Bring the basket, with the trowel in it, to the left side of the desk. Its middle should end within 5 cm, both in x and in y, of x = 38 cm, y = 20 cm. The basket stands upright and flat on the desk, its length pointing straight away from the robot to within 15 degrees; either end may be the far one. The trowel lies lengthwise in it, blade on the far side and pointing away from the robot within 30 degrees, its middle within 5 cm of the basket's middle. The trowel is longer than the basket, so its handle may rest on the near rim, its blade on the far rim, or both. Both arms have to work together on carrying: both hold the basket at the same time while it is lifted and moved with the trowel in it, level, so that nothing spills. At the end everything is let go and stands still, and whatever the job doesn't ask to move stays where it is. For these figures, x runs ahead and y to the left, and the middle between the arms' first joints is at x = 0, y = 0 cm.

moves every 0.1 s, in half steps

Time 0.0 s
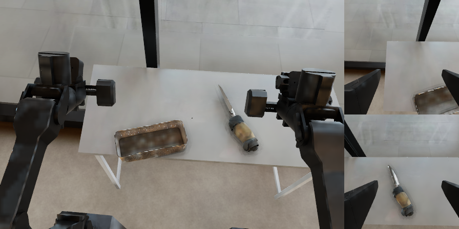C561 R573647341504564577600500495086 L448650351504568573600500495086

R500508502494498499500
R498520504488496497500
R497540506475488493500
R499556510465484490500
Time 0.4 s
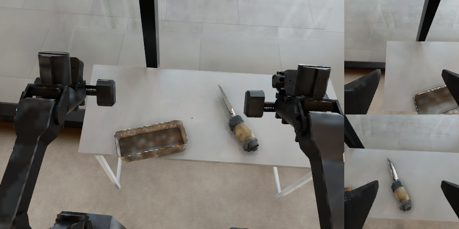C561 R573653342503572569600496500085 L448650351504568573600500495086

R498572514452476488500
R498582516446472488500
R496600519443468491500
R496608521443468493500
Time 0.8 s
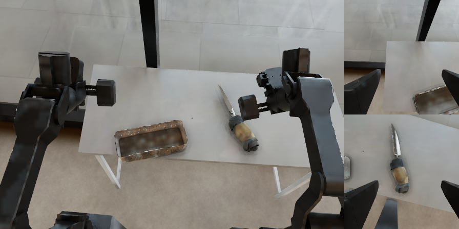C561 R573671345498593538597493522085 L448650351504568573600500495086

R496616521453472495500
R494622519462476499500
R496612517474486501500
R496596515486490502500
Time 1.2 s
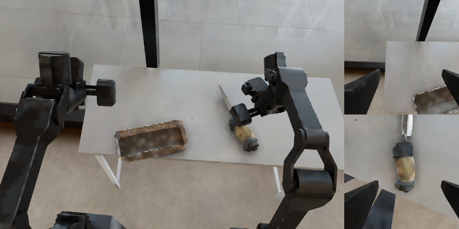C561 R572694349495599514593500536086 L448650351504568573600500494086

R497564510496496500500
R497544506
R496520502
R498508500
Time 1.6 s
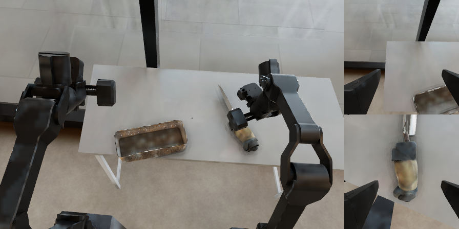C561 R571701350495599513593500538086 L448650351504568573600500494086

hold
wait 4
R500508500
R500520500
R498546502498502500500
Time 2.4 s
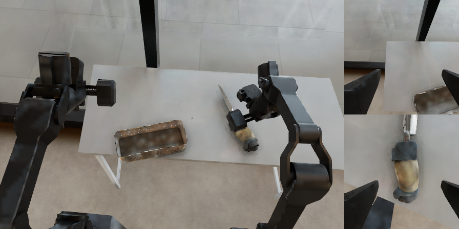C561 R571704350495599513593500537086 L448650351504568573600500494086

R498564504
R496578504498502500493
R497578508500502500493
R497564506500502500493
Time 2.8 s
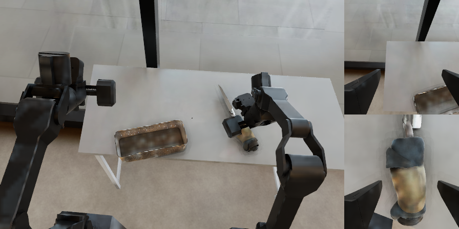C561 R571719351495599512593500536077 L448650351504568573600500494086

R497546506
R498530504500500500495
R498524504
R500512500500500500460
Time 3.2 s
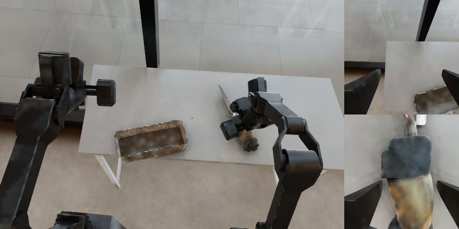C561 R570725352495599513593500536066 L448650351504568573600500494086

R500506498500500500460
R500502498500500500460
R500500500500500500460
R500500500500500500460
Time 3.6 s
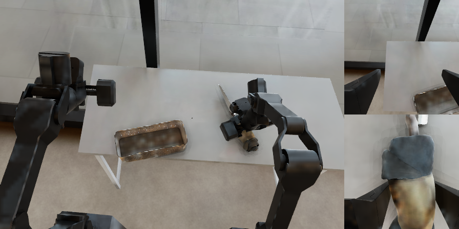C561 R570725351495599513593500536049 L448650351504568573600500494086

R500500500500500500460
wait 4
R498488500498498500490
R496476498498496500490
R492446501500490502490
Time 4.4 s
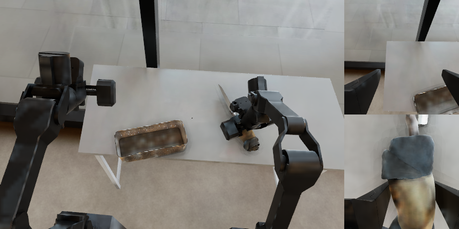C561 R570722351495599511593501537049 L448650351504568573600500494086

R488424499500484502490
R477400497498476504490
R469390492499470506490
R436404485499456508490
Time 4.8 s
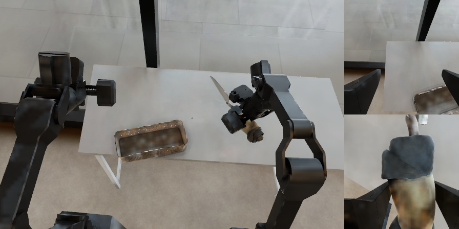C561 R565703350490599509584504553049 L448650351504568573600500494086

R411430478499446508490
R390466473499440510490
R382490470501440512490
R380502470504440514490
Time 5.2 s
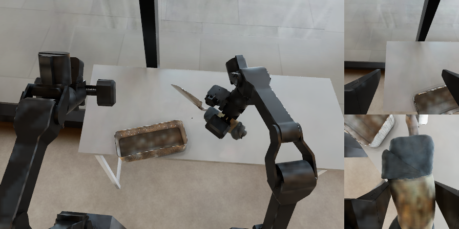C561 R543696345480598502556509583049 L448650351504568573600500494086

R380502470504442514490
R378502470506442515490
R380504470506442515490
R380504470508442517490
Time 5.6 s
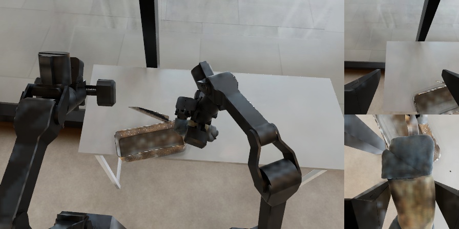C561 R519697339470595496518510598049 L448650351504568573600500494086

R380504472510442519490
R394502474512450517490
R407500477510458515490
R438500485507472511490
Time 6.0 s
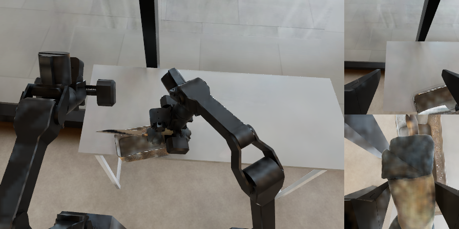C561 R499698334463592491484504599049 L448650351504568573600500494086

R459500491505480509490
R482500498502490504490
R492498499
hold
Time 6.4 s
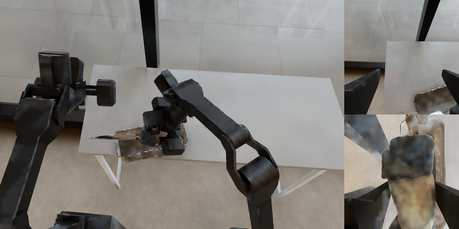C561 R495699334461592489477502597049 L448650351504568573600500494086

hold
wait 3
R493506509
R490512517
R481526528500502500490
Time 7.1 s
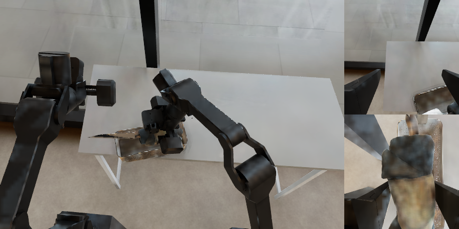C561 R493700336461592490478502597049 L448650351504568573600500494086

R472534538
R480548533
R492560521500502500490
R503562510
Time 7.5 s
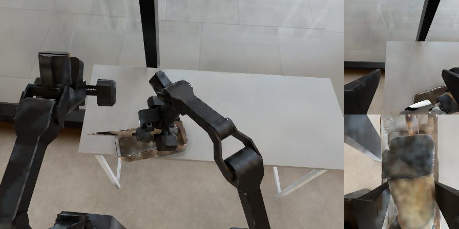C561 R491711341461591490479501598049 L448650351504568573600500494086

R513560505
R514544502
R512532503
R510520503
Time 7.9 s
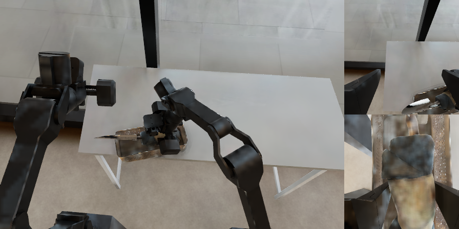C561 R493719342461592491480501598049 L448650351504568573600500494086

R508516503
R506512499
R502504500
hold
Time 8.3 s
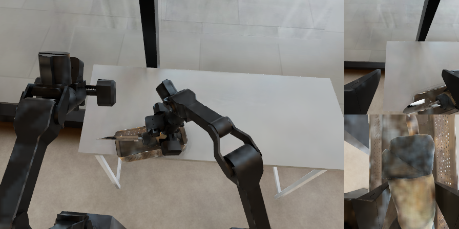C561 R494720342461592490480501598049 L448650351504568573600500494086

hold
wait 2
R500500500498500500514 L504506498495494495500
R500500500500500500512 L507510491491488489500
R500500500500500500511 L516522482483476478491
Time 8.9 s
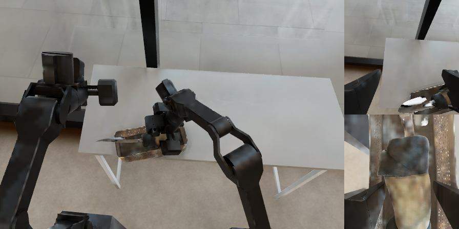C561 R494720342461591490480502598061 L450651350504571571600494500082

L521532475476464471491
R504492502 L529540470469452463490
R508484501 L532544468467446462495
R519462504 L534544466468442466487
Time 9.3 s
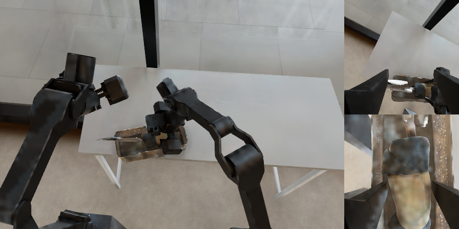C561 R495718342461591490479502598059 L456659344500583555590476536064

R525444505 L532546466468440468500
R534432514500500500462 L532544466468438472486
R537430524500500502462 L530544466469436475500
R543438539502500502476 L532542466471434479486
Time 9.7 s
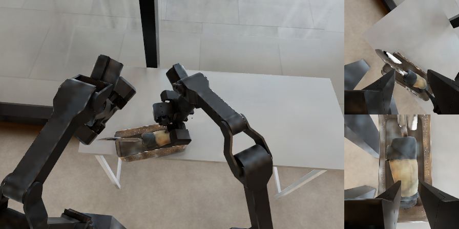C561 R502705346460591490479501598018 L462667337495594535560475576046

R546450551 L532544466472432481500
R545462555502500502507 L532548466472432487487
R539468554 L534548466475432491500
R527478539 L538560467475430495486
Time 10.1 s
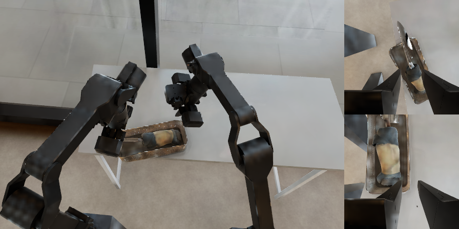C561 R510697357459591492480500598021 L469677330490599514516488598030

R517486524500498502500 L543572469475428497500
R507496509 L541586475482444500491
R502500504 L538590483486460502500
L528570495494480501500
